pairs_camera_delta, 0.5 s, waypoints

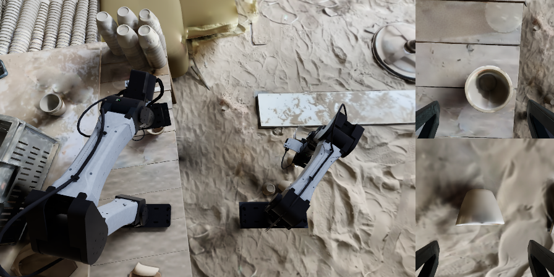R 459 88 1218, 4 32 95, 46 -84 27, 90. L -181 -59 755, -7 -1 100, 98 -19 7, 89. Camera 1294, 0 -30 -95

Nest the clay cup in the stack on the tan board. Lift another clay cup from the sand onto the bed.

R: position x=-3 y=+27 z=+67 rotation rx=-0.5 ry=-2.0 rz=-2.9 grip=-1 | L: position x=+6 y=+9 z=+48 rotation rx=+0.3 ry=+0.0 rz=+0.1 grip=-1
